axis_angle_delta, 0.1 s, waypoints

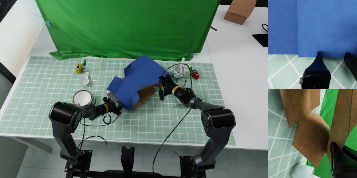R 460 -127 125, 80 49 -35, 24 28 93, 3. L 327 118 19, 57 -53 -62, -68 -73 0, 51. Camera -121 29 938, 52 1 -85, 6 -100 3

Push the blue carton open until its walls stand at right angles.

right position: -1.4 1.3 1.5; rotation: 0.71 -0.51 0.48 1.9; gripper: 0.0
left position: -0.1 0.0 0.0; rotation: -0.17 0.96 0.20 0.4; gripper: 5.0
